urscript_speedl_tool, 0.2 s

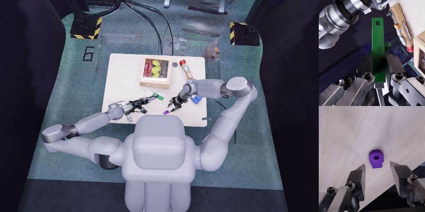R 80 1332 398, -44 86 -24, 48 0 -88, 38. L -13 1173 444, 88 20 44, -40 82 41, 14. Camera 1374, 0 95 30, 100 0 0

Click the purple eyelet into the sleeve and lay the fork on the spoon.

speedl(in_tool([-0.003, -0.002, 0.054, 0.00, 0.00, 0.00]), a=5) # right
rq_move(142) # right
speedl(in_tool([0.000, 0.000, 0.000, 0.00, 0.00, 0.00]), a=5) # left
rq_move(255) # left
